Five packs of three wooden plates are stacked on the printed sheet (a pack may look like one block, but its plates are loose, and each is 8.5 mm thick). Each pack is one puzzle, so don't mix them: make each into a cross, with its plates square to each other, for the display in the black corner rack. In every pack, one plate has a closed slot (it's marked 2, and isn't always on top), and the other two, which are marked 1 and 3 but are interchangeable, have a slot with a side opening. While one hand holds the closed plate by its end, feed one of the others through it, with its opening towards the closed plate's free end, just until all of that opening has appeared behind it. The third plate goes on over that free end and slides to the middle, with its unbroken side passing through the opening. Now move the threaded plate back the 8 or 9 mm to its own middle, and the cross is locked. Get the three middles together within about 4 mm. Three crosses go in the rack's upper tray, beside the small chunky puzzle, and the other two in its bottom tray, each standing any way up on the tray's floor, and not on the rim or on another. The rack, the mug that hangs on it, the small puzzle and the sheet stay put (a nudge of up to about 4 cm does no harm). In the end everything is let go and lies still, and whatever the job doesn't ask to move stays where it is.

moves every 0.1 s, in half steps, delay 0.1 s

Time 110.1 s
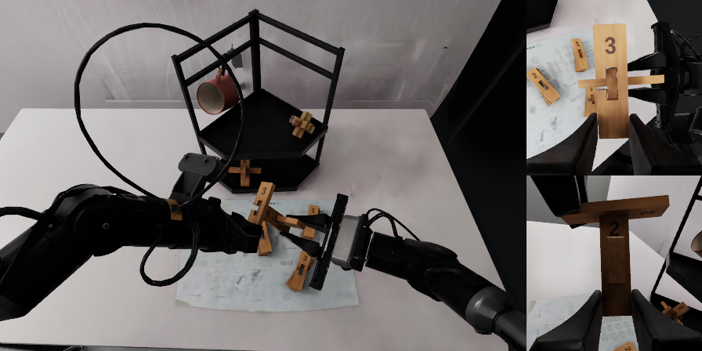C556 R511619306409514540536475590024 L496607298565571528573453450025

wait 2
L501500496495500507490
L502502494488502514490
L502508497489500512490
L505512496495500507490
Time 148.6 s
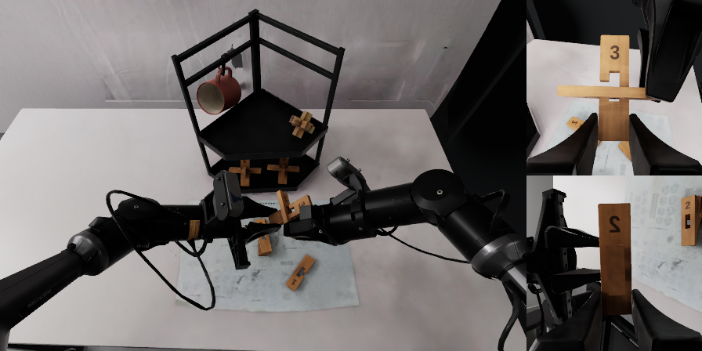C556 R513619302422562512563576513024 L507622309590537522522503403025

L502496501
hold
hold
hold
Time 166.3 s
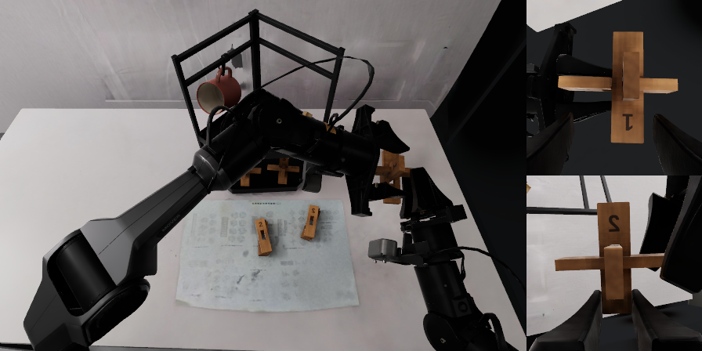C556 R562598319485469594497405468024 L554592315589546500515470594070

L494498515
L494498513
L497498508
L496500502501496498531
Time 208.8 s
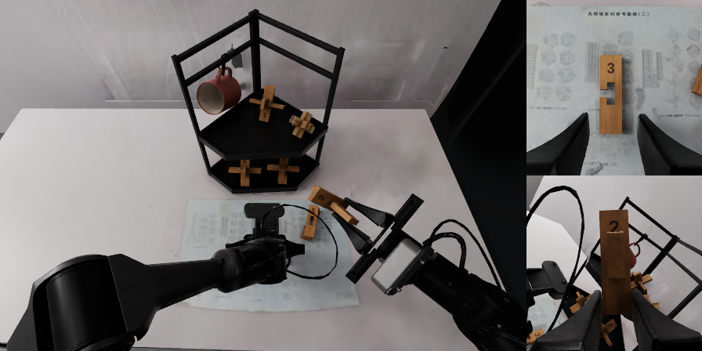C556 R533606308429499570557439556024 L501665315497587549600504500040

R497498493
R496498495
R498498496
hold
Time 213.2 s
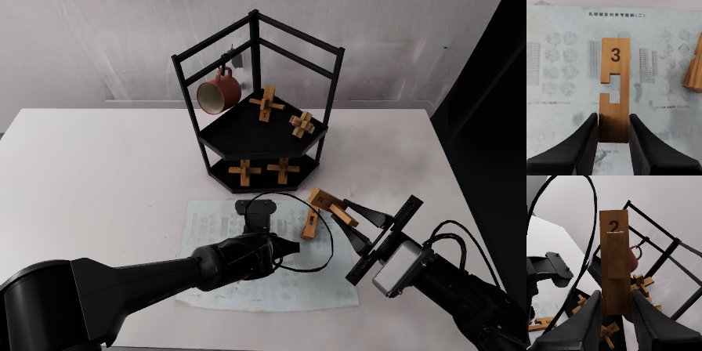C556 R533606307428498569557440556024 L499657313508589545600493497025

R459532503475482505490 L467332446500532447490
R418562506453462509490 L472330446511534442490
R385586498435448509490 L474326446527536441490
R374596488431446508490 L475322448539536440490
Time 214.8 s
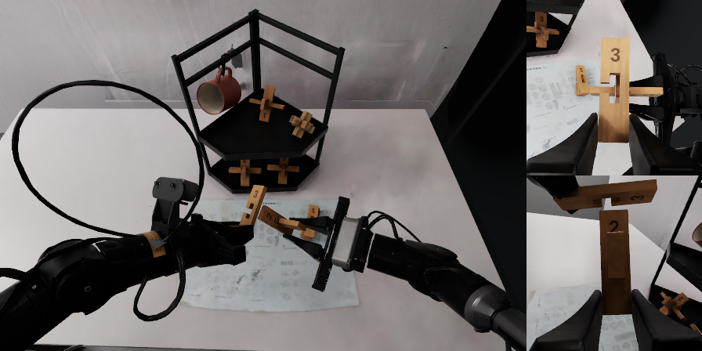C556 R513623306410517541536474590024 L493608298569554548573446457024

hold
hold
L507504500
L514510497498498499490
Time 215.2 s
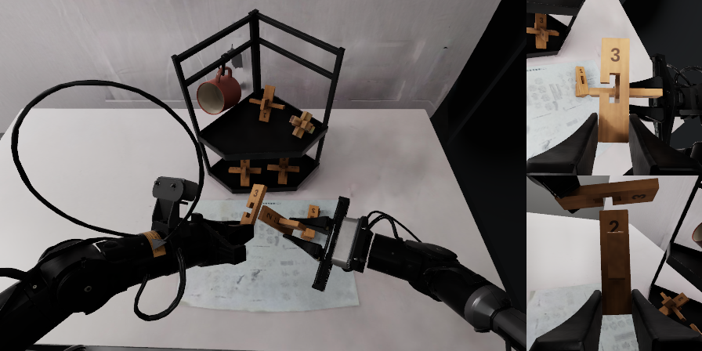C556 R513623306410517541536474590024 L494608298569553549572446457024

L511510498
L506514502
L505514503
L506514502
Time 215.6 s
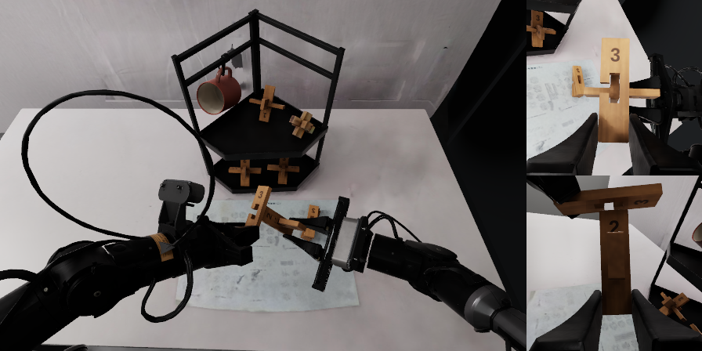C556 R513623306410517541536474590024 L496609298569553549572445458024

L504512501
L504508501
L506504502
L507502505
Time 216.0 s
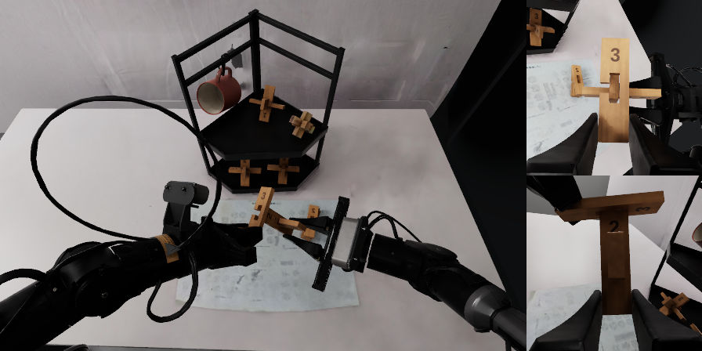C556 R513623306410517541536474590024 L497610298569553549572445458024

L509500508
L508498506
L507498505
R498498496 L504498501
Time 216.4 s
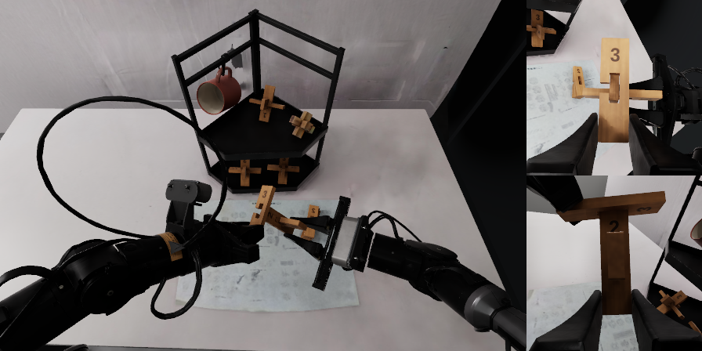C556 R513623307411518542537474589024 L497610299568554549573445459024

R496498495 L504498501
R496498495 L504498501
R498498496 L504498501
R498498496
R496498495
hold
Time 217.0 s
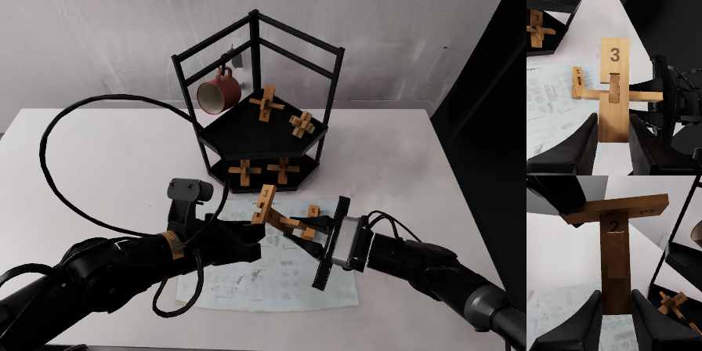C556 R513623307410517541536474590024 L498610300568554549573446458024

L500496500
L499494502
L499494502
L499494502
L499496502
L499496502
L499496502
L500496500
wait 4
L498502496497506505490
L496508492490510510490
L498508492492510509490
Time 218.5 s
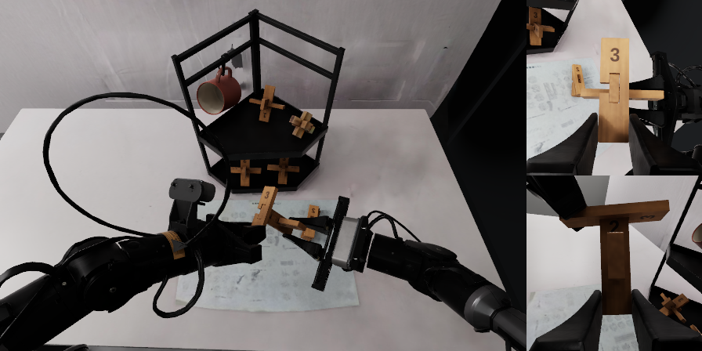C556 R512623306410517541536474590024 L498610299568556547573447457024

R502504504 L505514493494506505490
R502504504 L509520494495504504490
R503504502 L512524496
R503504502 L512524496
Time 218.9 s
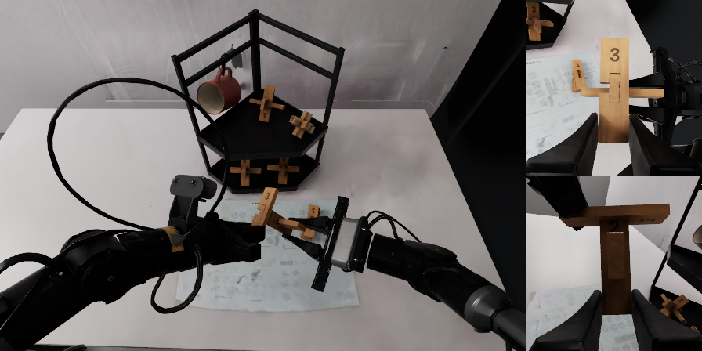C556 R512623306410517541536474590024 L498610299568558545573447457024

R503502502 L512526496
R502502501 L513526495
L512526494
L512528494
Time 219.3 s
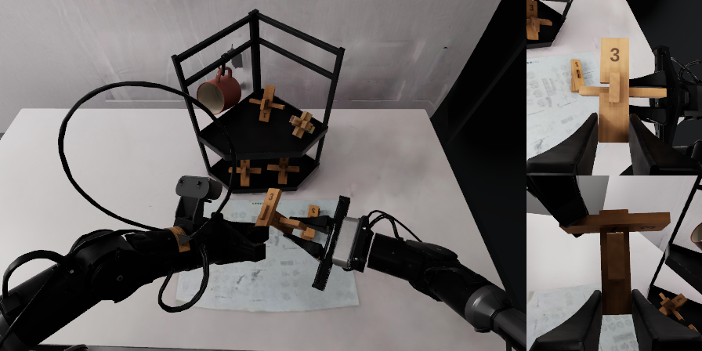C556 R513623307410517541536474589024 L499612299568558545573446457024

L513530495
L512528494
L512528494
L512528494499502502490
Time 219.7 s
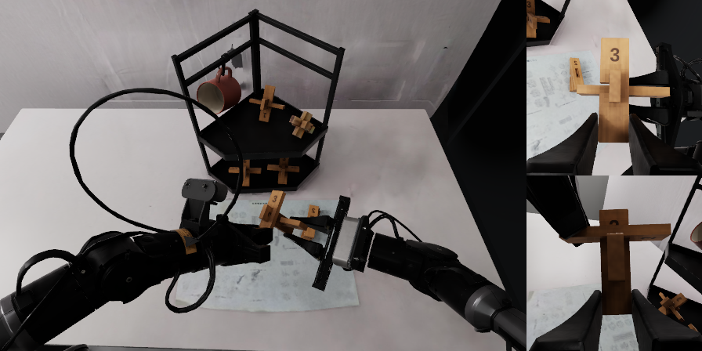C556 R513623307410517541536474589024 L501613299568558544573446457024

L512526494
L513526495
L513528495
L515528496
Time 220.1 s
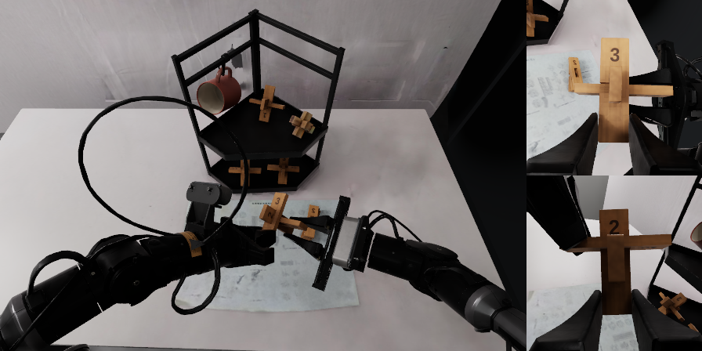C556 R513623307411517541536474589024 L503616299569558545573446457024

L512524494
L509518494
L505514493
L505514493
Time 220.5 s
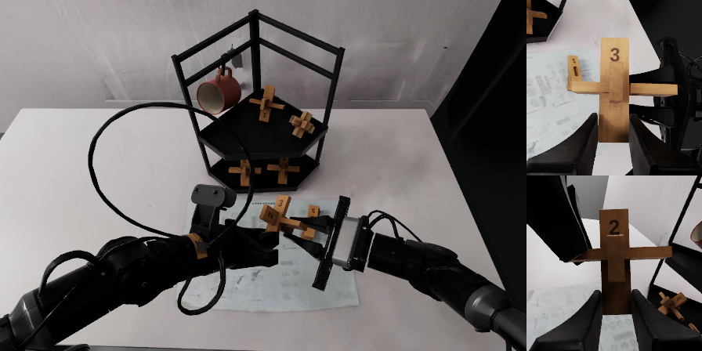C556 R513623307411517541536474589024 L503617299569558544573446458024

L503514495
L503514495
L503512495
L501508496
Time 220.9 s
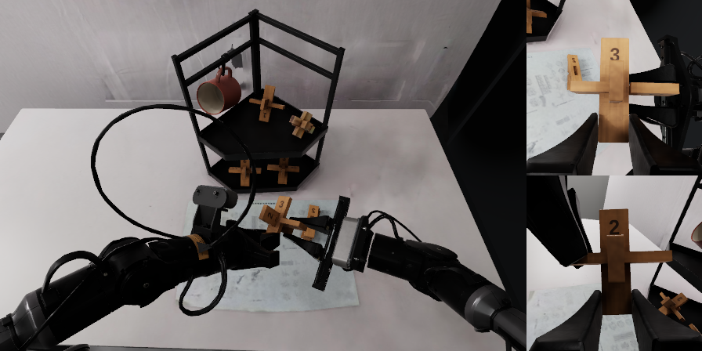C556 R513623306410517541536474590024 L504618299569558544573447457024

L499506497
L499504497
L499504497
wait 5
L498502499499500502540
L498502499499500502540
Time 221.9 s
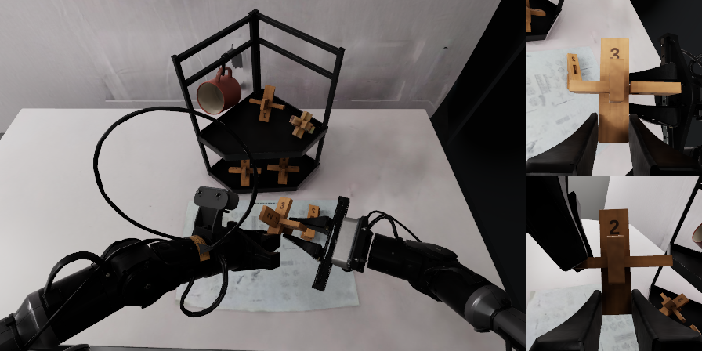C556 R512623306410517541536474590024 L504618299569558544573447457035

L497502501499498502535
L496502502500498500515
hold
hold
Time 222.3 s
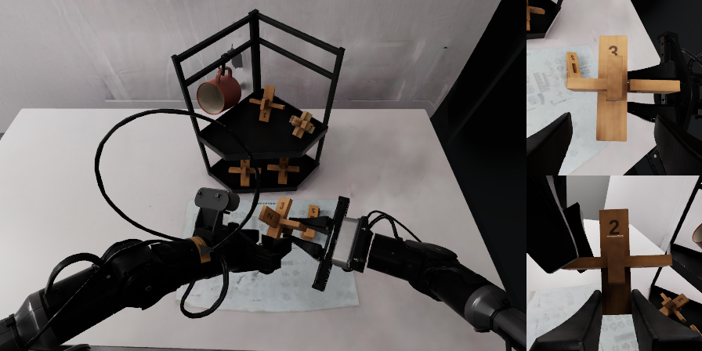C556 R512623306410517541536474590024 L504619298569558544573447457070

hold
hold
L501494503502498501531
L501490503503498502531
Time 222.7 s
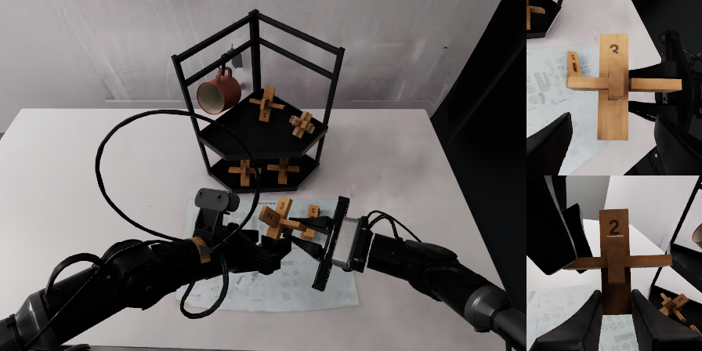C556 R512623306410517541536474590024 L504619298568559544573447457083

L508490503502498501517
L518490503
L523486516495506504500
L525484530487510508500
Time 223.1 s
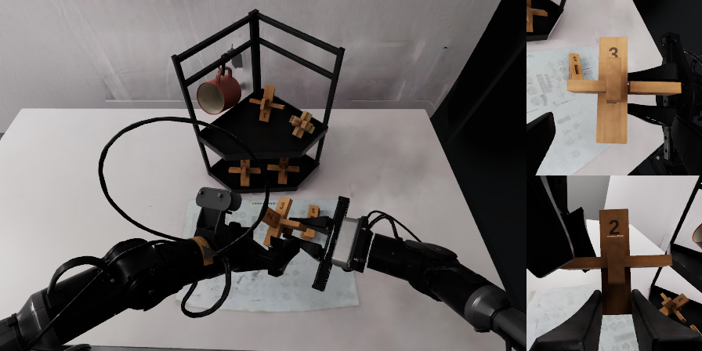C556 R512623306410517541536474590024 L505619299567559544574448457099

L524482536482514512500
L520486534478516511500
L508496520484512506500
L498502510491508503500
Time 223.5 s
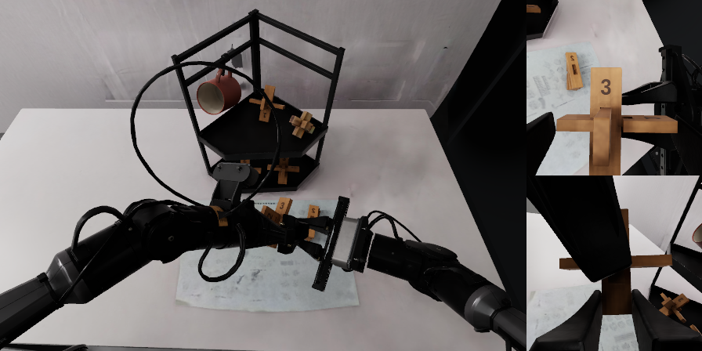C556 R512623306410517541536474590024 L509617306566568533574449457099

L491506506
L489506509
L489508509
L487512508
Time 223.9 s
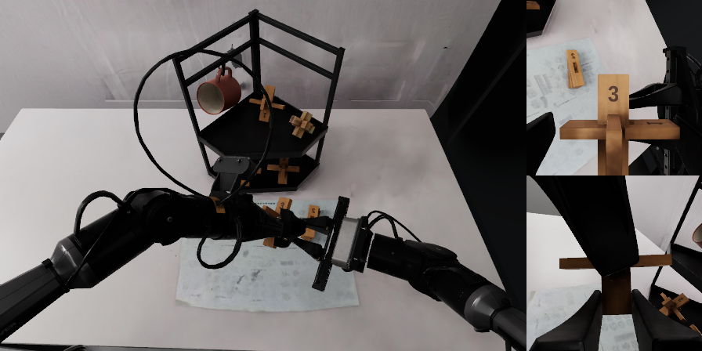C556 R512623306410517541536474590024 L507617307566568532574449456100

L489512505
L494510501
L496508499
L494508501
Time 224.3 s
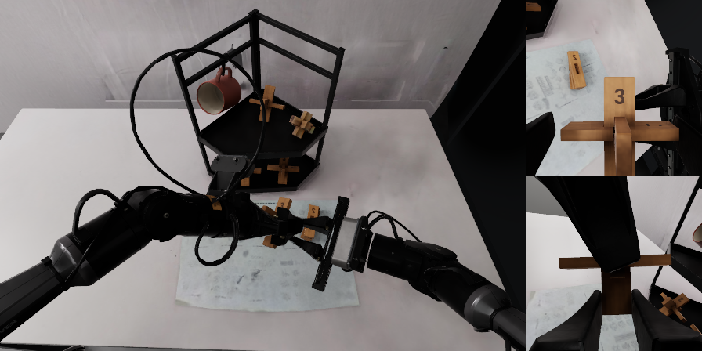C556 R512623306410517541536474590024 L507617308567567532573449455100

L501500496
L504490491
L494476488484508509500
L482460490471520517500
L477458491476518513500
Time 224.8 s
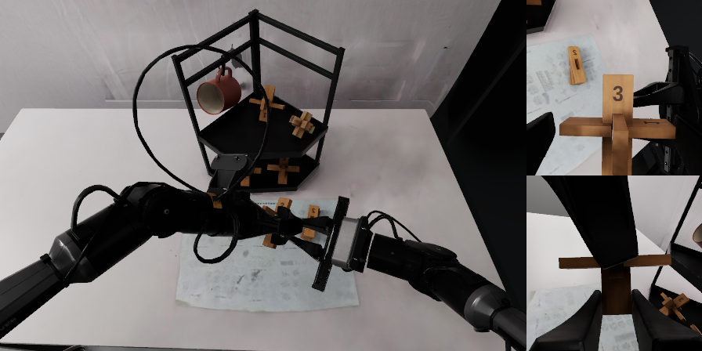C556 R512623306410517541536474590024 L506615307565572524574448457100

L476464493487512508500
L486480493495506504486
L496486495499502502486
L501490498500502500493
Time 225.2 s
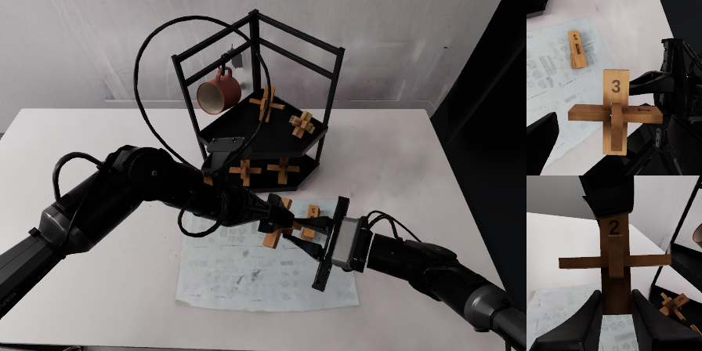C556 R512623306410517541536474590024 L502611306563576516574448457087

L503492499
L503492499
L503492499
L503494499
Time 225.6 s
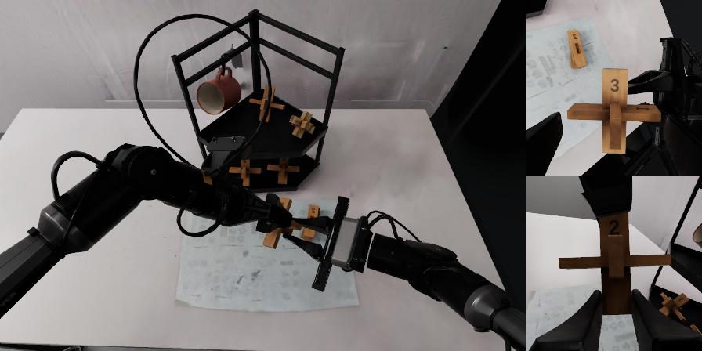C556 R512623306410517541536474590024 L503611306563576516574448456087

hold
hold
hold
hold
L500504500498500496460
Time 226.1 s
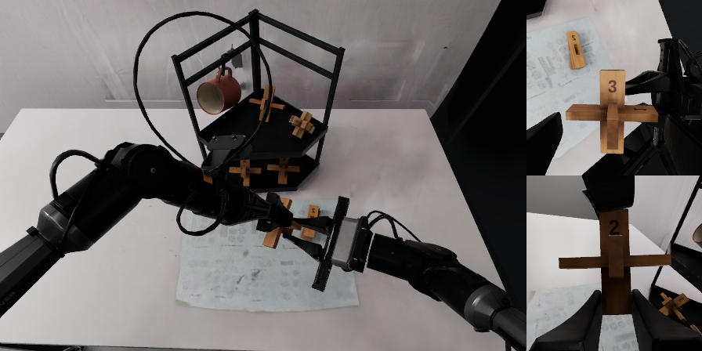C556 R512623306410517541536474590024 L503610306563576516573448456087

L499506502497500491460
L499508502497500493460
L500506500499500494460
L502502501501500496461
